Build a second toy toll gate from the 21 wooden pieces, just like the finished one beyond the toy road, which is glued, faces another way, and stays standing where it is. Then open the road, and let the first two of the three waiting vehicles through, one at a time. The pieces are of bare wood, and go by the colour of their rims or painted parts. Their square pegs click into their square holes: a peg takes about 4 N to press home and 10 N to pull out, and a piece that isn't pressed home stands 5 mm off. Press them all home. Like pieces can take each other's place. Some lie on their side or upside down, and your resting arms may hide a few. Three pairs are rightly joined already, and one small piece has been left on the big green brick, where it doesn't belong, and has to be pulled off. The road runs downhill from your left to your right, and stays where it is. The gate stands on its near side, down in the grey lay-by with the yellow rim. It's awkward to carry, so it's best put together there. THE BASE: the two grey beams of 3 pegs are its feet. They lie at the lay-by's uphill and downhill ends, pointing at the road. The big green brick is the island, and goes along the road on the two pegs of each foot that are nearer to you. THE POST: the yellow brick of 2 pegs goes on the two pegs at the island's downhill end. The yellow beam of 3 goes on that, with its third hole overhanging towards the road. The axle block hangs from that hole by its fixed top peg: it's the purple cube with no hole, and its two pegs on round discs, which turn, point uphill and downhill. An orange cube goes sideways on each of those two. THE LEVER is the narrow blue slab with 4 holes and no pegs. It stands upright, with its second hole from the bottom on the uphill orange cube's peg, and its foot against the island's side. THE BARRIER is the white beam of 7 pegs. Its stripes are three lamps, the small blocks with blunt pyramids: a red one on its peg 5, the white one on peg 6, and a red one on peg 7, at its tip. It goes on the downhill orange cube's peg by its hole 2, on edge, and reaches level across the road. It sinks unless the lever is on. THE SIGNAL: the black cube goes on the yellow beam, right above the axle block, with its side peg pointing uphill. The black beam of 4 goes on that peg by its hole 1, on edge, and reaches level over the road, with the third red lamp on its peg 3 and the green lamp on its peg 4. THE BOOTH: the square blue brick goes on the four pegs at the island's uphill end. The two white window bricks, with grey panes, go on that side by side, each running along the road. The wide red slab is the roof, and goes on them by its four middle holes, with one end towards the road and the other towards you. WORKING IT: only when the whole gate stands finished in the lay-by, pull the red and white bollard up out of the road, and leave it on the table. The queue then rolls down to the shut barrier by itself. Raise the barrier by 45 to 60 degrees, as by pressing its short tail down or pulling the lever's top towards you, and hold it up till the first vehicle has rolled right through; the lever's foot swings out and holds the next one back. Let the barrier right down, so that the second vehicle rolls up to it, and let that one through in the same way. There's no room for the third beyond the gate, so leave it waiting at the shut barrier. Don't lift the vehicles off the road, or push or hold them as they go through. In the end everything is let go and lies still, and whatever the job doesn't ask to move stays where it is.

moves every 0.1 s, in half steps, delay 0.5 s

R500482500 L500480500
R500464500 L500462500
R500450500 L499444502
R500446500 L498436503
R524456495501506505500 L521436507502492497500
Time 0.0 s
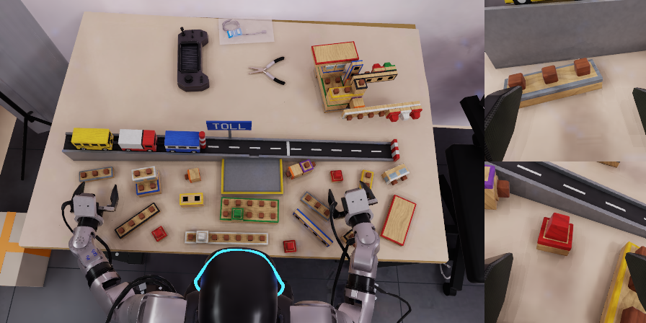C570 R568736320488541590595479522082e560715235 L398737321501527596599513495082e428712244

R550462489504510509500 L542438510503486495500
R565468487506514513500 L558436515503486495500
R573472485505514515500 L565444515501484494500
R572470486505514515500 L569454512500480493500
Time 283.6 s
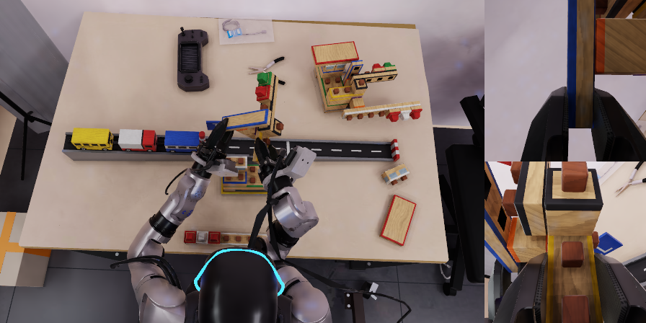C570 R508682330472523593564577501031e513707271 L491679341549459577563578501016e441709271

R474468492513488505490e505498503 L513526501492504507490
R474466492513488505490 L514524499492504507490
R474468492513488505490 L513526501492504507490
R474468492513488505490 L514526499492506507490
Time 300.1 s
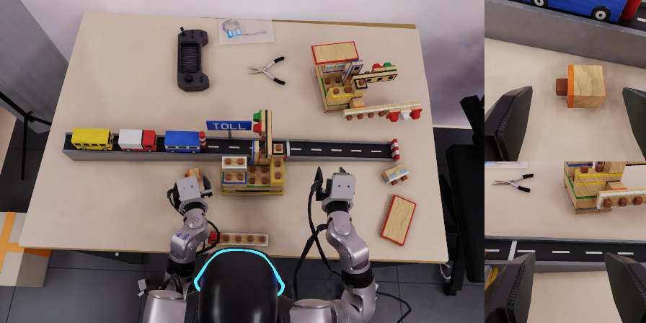C570 R554709323501531595600501499051e563712243 L462734323481550584598500522067e458726248

R530500496503504499500
R525500496
R520500498
R514500499
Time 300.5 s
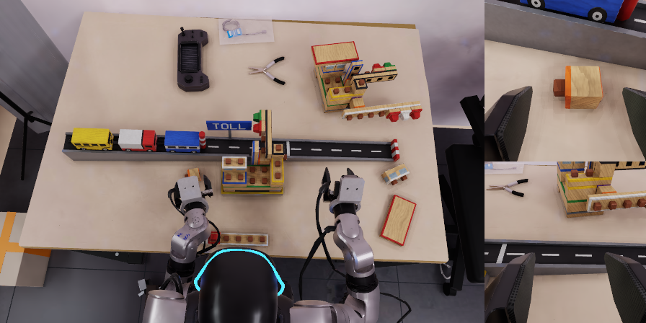C570 R557709323501528596600501499051e564711240 L462734324481550585598500522067e458726248

R513500498
R513502498
R511502497
R510502499
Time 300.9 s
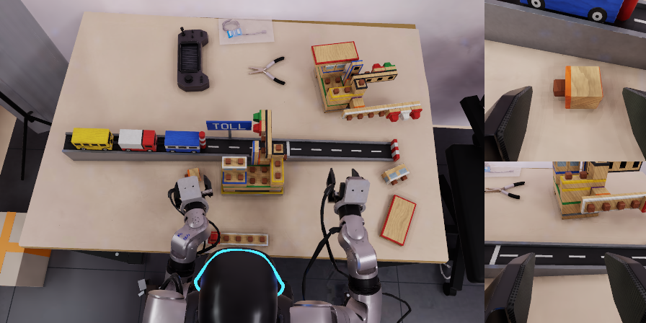C570 R560709323501527596600501498051e564711238 L462734324481550585598500522067e458726248

R505500499
hold
hold
hold
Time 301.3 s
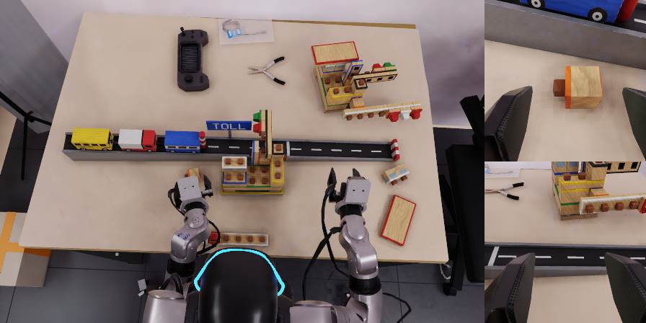C570 R561709323502527596600501498051e565711238 L462734324481550585598500522067e458726248

hold
L497514510
L496526519
L499534522
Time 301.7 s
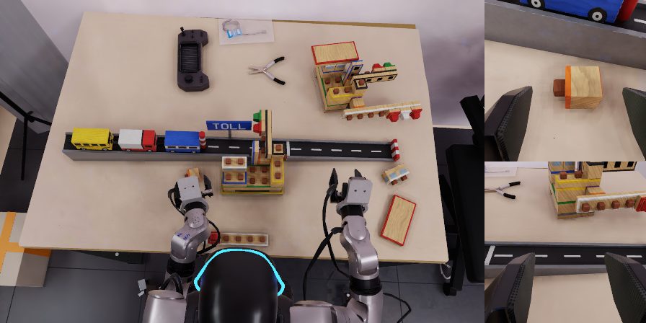C570 R561709322503527596600501497051e565711238 L462734324481550585598500522067e458726248

L497524517
L497520514
L497516512
L497514514
L496512511
L495510509
